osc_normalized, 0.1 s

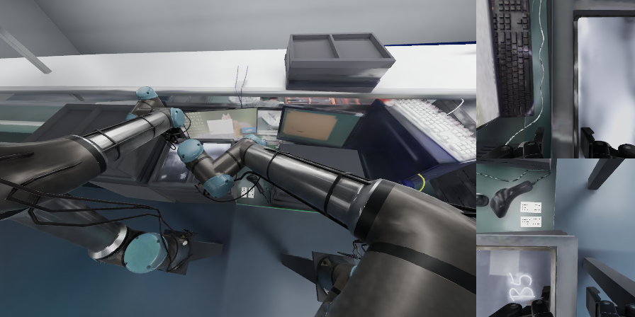R 285 192 390, 0 0 -100, -100 -5 0, 42. L 559 483 391, 0 0 -100, -100 -5 0, 42. Camera 62 -12 1033, 51 14 -85, 13 -99 -9

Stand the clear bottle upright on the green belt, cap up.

[0.001, -0.007, 0.045, 0.000, 0.000, 0.000, 0.05, 0.007, -0.009, 0.045, 0.000, 0.000, 0.000, 0.06]
